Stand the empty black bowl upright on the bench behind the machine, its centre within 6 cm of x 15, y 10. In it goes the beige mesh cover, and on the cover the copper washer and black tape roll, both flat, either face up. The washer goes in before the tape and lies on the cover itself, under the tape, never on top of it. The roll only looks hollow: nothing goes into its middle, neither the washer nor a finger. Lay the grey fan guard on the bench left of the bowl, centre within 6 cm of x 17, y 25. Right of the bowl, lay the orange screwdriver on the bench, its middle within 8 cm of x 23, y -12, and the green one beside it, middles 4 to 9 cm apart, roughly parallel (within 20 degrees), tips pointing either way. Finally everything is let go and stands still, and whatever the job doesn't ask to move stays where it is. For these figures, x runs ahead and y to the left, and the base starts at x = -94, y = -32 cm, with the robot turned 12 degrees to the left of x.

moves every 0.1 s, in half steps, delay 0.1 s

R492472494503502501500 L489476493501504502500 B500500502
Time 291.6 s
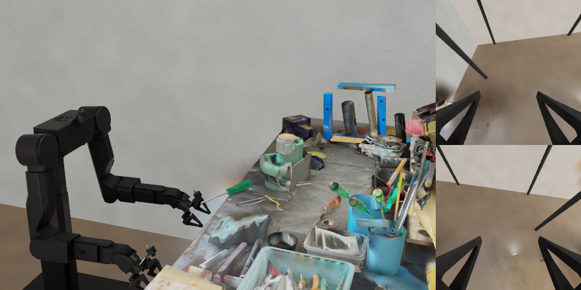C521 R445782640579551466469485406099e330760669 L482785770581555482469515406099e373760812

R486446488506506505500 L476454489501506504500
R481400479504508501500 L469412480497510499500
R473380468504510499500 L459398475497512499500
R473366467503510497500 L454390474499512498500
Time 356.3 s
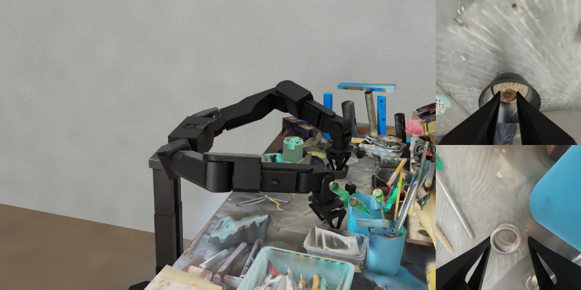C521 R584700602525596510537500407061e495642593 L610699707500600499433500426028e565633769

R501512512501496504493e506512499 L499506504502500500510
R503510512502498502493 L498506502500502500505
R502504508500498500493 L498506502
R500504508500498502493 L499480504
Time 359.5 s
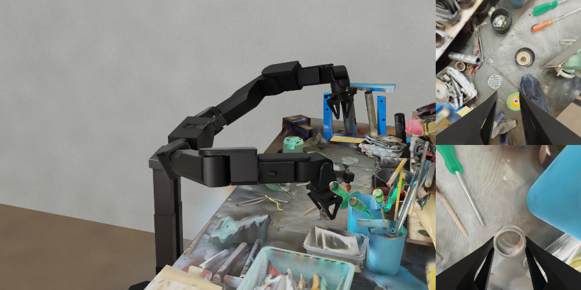C521 R581690602523597510539500408049e492638594 L617653734513593466407500464038e552622799

L502480510
L503484505
L501490504
L500496502
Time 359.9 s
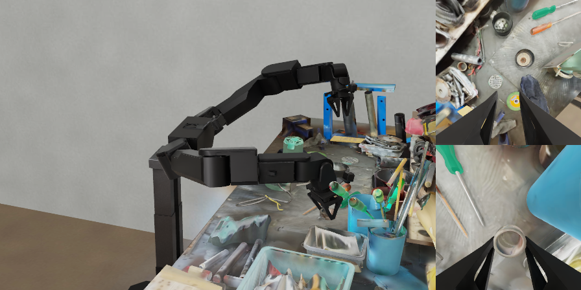C521 R581690602523597510539500408049e492638594 L618651735514592464407500463038e552621800

hold
hold
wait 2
R502496526500496500500
R506494552500492500500
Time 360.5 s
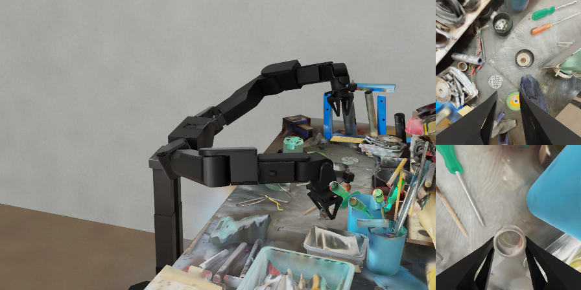C521 R581690602523597510538501408049e492638594 L618651735514592464407499463038e552621800

R507492576498486500500
R508494590498482502500
R510492598498478500500
R513492591498478500500
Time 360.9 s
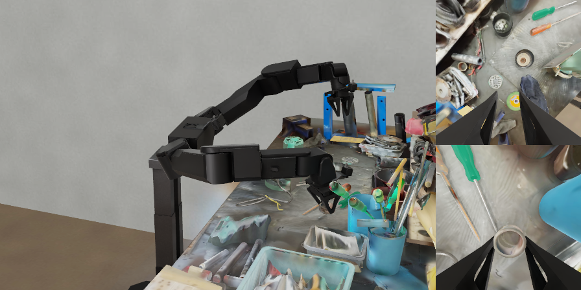C521 R582689614522597512544501410049e495636596 L618651735514592464407499463038e552621800

R512490588498478500500
R514490587498478500500
R514490589500478500500
R516490589500478500500
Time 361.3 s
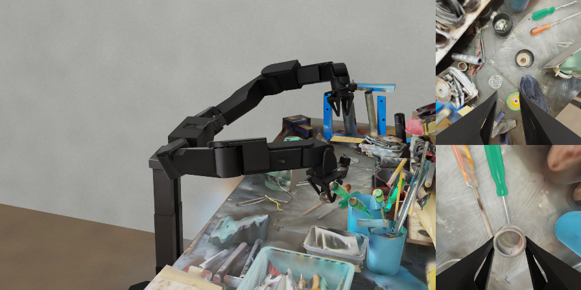C521 R585687627521597513553500415049e500633600 L618651735514592464407499463038e552621800

R518492586498476500500
R518494586498476500500
R521492581500478500500
R522494579500476502500
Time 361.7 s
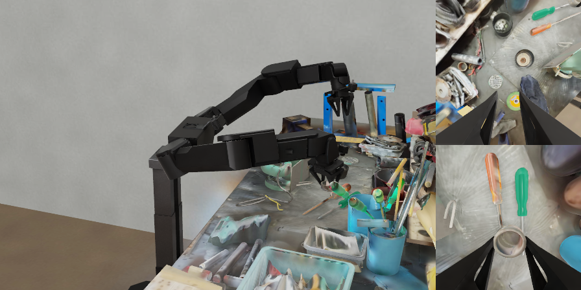C521 R588684642520597516565499424049e507630606 L618651735514592464407499463038e552621800

R525498574500478502500e549484550
R529498573500480502500e549484554
R528502567497482503500
R530494569498482500500
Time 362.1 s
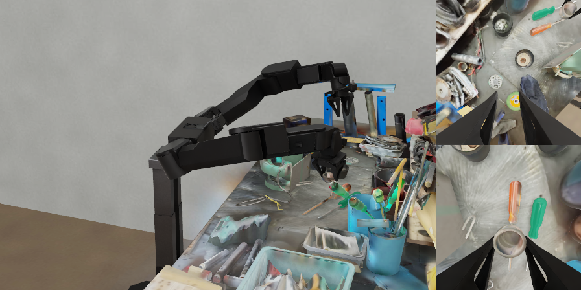C521 R594682658516597519577500436049e516628616 L618651735514592464407499463038e552621800

R529496573500480500500
R530504575500480500500
R527510574500482502500
R527510574500482502500
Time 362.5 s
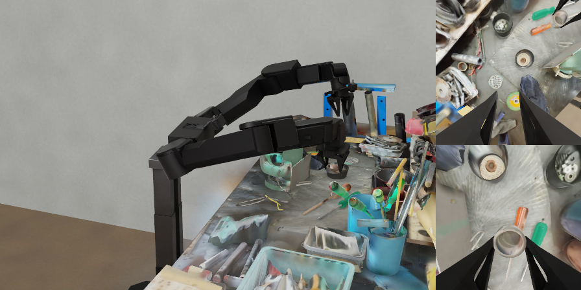C521 R599680671514597521585499448049e525627626 L618651735514592464407499463038e552621800

R528512576500482502500
R528514576500484502500e544508568
R526516576500486500500e540508569
R525520566498488500500
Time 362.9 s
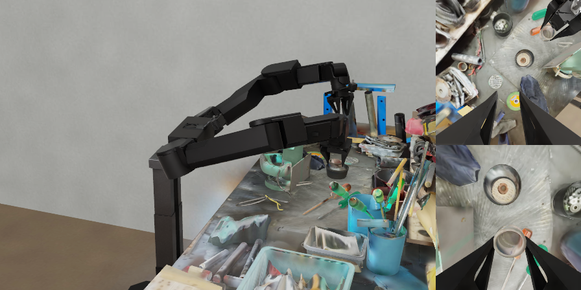C521 R603681684511597523590500457049e531629635 L618651735514592464407499463038e552621800

R516518542498492502500
R514522536500494502500
R509516541500492500500
R512516542500494500500
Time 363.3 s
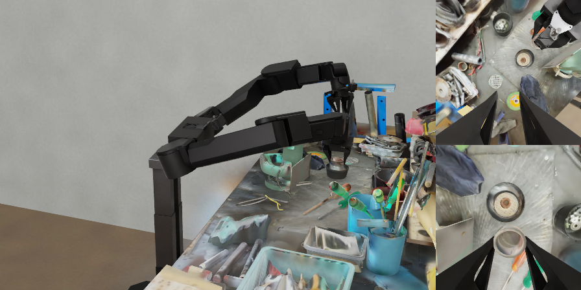C521 R607683692510597523593499462049e536630644 L618651735514592464407499463038e552621800

R506518544500492502500
R506516534
R505514523
R503514522498496500500
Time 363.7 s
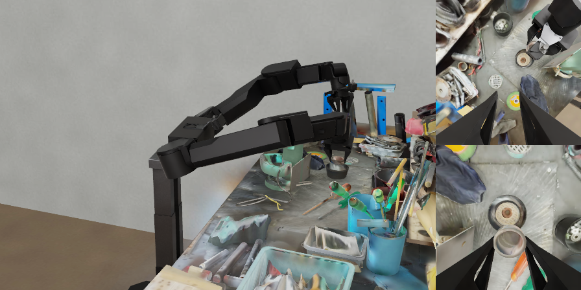C521 R608684698509597523594499465049e539631649 L618651735514592464407499463038e552621800

R501514524e508502527
R502516526e510504526
R503516520498496502500
R502512518
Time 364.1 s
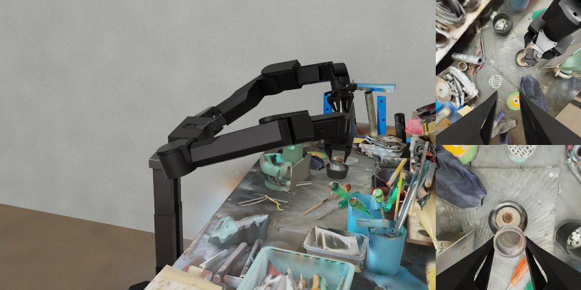C521 R609685701509597523595499468049e540632652 L618651735514592464407499463038e552621800

R501510512
R496512511
R496512511
R496512511
R496512511
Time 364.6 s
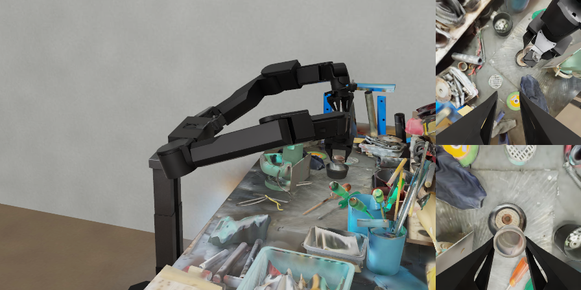C521 R609685702509597523595499467049e540632653 L618651735514592464407499463038e552621800

R498510509
R499504504
hold
hold
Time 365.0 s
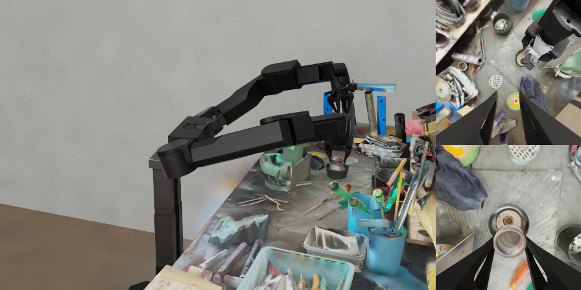C521 R609686703508597523595500468049e541633654 L618651735514592464407499463038e552621800

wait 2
R504510518
R508522533
R505534530
R504538516
R503538495
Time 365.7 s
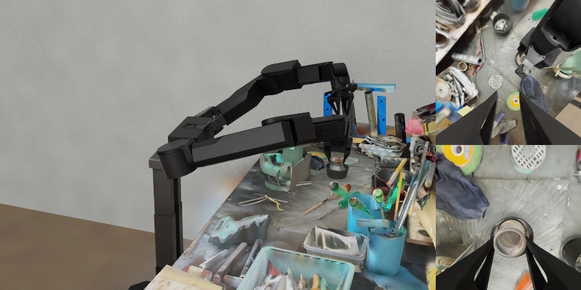C521 R610691709508596525595501469049e543635657 L618651735514592464407499463038e552621800

R500538492
R498526490
R494514493
R498508492496500501514
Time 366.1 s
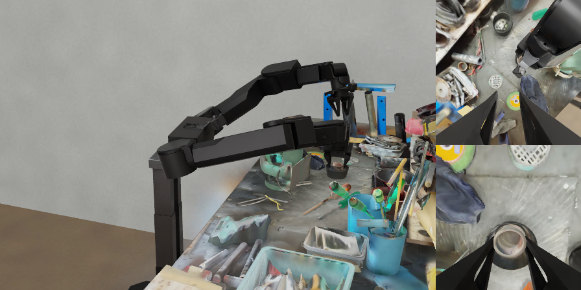C521 R610695709508596525595501468049e543637657 L618651735514592464407499463038e552621800

R498508492496500499507
R499506494
R497502495
R501474494
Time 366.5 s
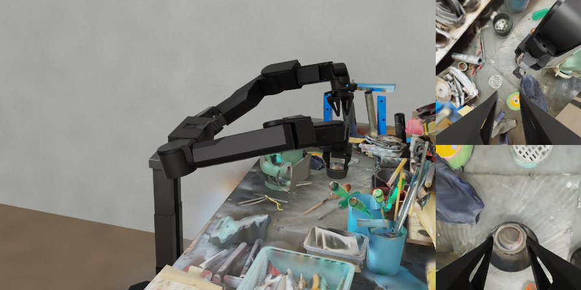C521 R610696709508597524595500468057e543637658 L618651735514592464407499463038e552621800

R501450494
R501432485
R505420470503502495500
R504428456505504497500
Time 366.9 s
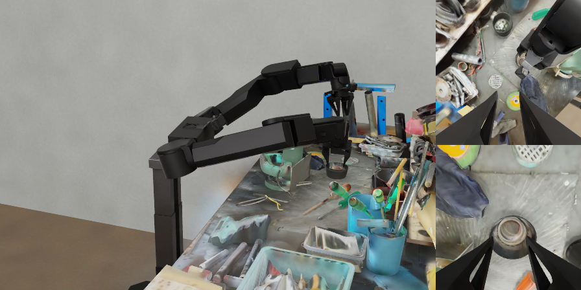C521 R608690707506597522595501470057e542635657 L618651735514592464407499463038e552621800

R506440445503504497500
R502444446
R501442452503504497500
R500446457505504497500
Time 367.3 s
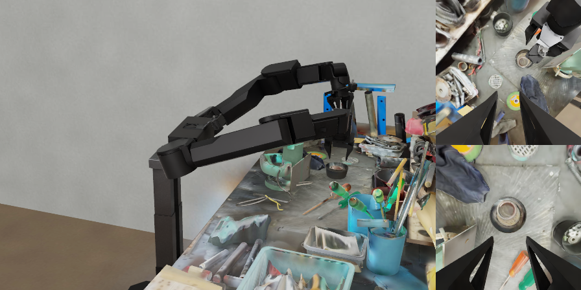C521 R608680697506597522595501469057e539631651 L618651735514592464407499463038e552621800

R501452461505502497500
R503468477
R505478493
R502484502
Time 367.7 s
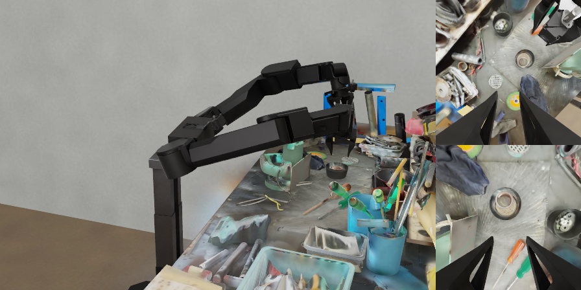C521 R608675692507597523595501469057e538630648 L618651735514592464407499463038e552621800

R502486502
R502486502
R502486502
R502488500
R500492500
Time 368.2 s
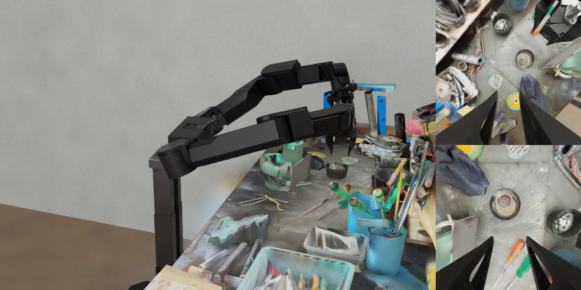C521 R608674692507597524595500469057e537629648 L618651735514592464407499463038e552621800

hold
hold
hold
hold
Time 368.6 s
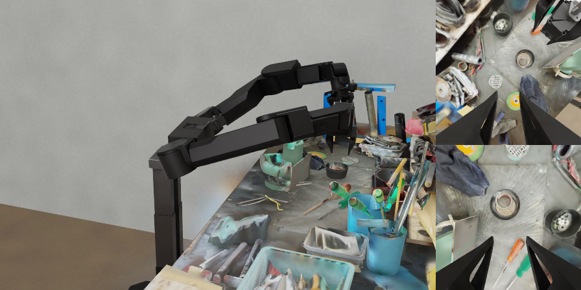C521 R608674692507597524595500469057e537629648 L618651735514592464407499463038e552621800

hold
hold
hold
hold
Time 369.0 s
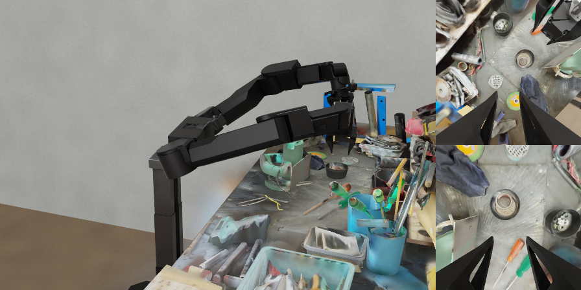C521 R608673692508597524595500469057e537629648 L618651735514592464407499463038e552621800

hold
hold
hold
hold
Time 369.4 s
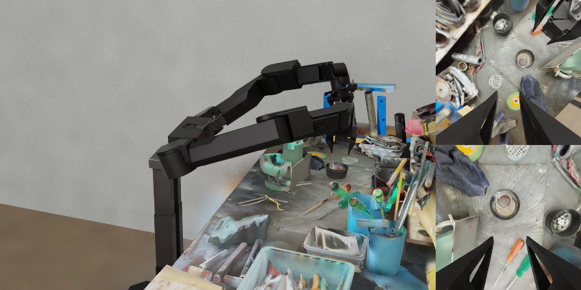C521 R608673692508597524595500468057e537629648 L618651735514592464407499463038e552621800

hold
hold
hold
hold
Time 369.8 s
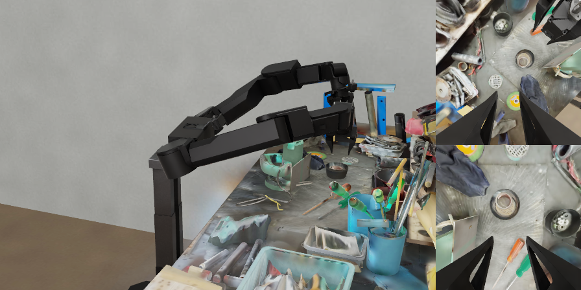C521 R608673692508597524595500468057e537629648 L618651735514592464407499463038e552621800

done
